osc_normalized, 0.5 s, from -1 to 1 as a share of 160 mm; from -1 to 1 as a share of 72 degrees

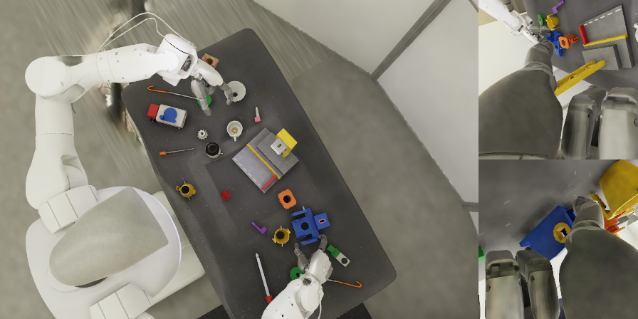R 551 -316 21, 12 49 -86, -98 21 -1, 83, tips -58 -51 198, -58 -146 197, -23 -77 97, -4 -81 91, 15 -88 82. L 483 245 292, -27 -63 -73, 87 16 -46, 71, tips -53 59 200, -53 144 199, -21 75 100, -1 76 94, 18 83 84. Camera 385 -87 1322, 8 14 -99, 87 -50 0

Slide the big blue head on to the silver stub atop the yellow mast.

[0.000, 0.002, 0.002, 0.001, -0.001, 0.000, 0.65, 0.026, -0.071, 0.002, 0.031, 0.073, 0.005, 0.000, 0.000, 0.000, 0.000, 0.000, 0.000, 0.000, 0.000, 0.000, 0.000, 0.000, 0.000, 0.000, 0.000, 0.000, -0.42, 0.000, 0.000, 0.000, 0.000, 0.000, 0.000, 0.000, 0.000, 0.000, 0.000, 0.000, 0.000, 0.000, 0.000, 0.000]
